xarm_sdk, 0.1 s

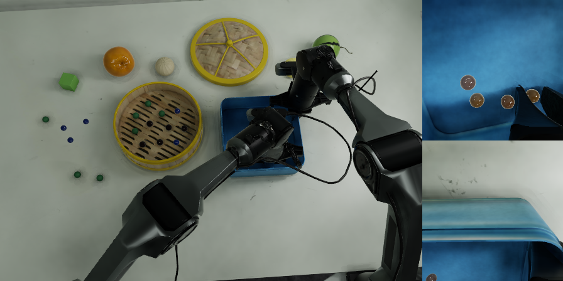R 423 -196 26, -8 -1 -100, -2 -100 1, 3. L 314 -119 17, 2 -12 -99, -16 -98 12, 22. Camera 56 34 855, 35 -1 -94, -7 -100 -1
right.set_servo_cartesian([422.9, -196.0, 25.6, 179.6, 4.7, -1.0])
right.set_gripper_position(24)
left.set_servo_cartesian([313.7, -119.1, 17.1, 173.3, -2.5, -8.9])
left.set_gripper_position(191)

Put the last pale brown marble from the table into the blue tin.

right.set_gripper_position(0)
left.set_servo_cartesian([314.7, -118.4, 27.2, 172.7, -3.5, -9.3])
left.set_gripper_position(183)
